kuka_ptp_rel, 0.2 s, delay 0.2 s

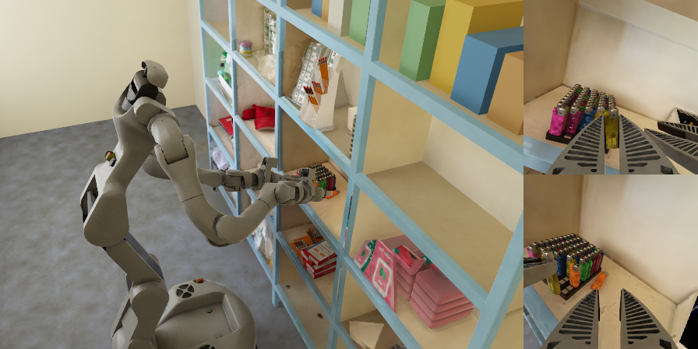R joints -40 -42 -30 -110 23 -36 6, 655 -93 85, 75 43 -51, 61 -75 26, 36. L joints 60 2 36 -99 -21 -1 40, 603 12 100, 97 3 -25, 12 -93 34, 22. Base. Camera -183 -1477 1269, 30 77 -56, 93 -37 0

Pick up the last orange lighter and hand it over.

R: PTP_REL {A1 1.47, A2 2.25, A3 0.47, A4 1.81, A5 0.05, A6 -2.67, A7 1.70}
R: GRIP(38.1)
L: PTP_REL {A1 -1.32, A2 -0.87, A3 0.70, A4 4.60, A5 2.31, A6 -3.36, A7 0.56}
L: GRIP(10.7)
